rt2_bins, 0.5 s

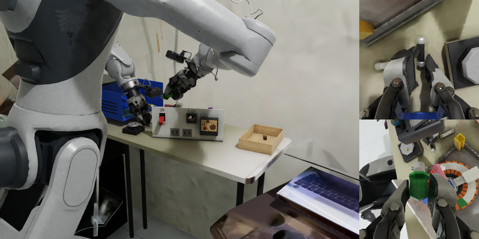R 362 -32 160, -13 74 -67, 91 -18 -38, 25. L 361 95 19, 0 -51 -86, -100 -1 0, 7. Camera -517 -756 445, 75 58 -32, 61 -79 0

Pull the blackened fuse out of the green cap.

0 128 128 128 128 128 128 255 127 128 125 128 129 128 205
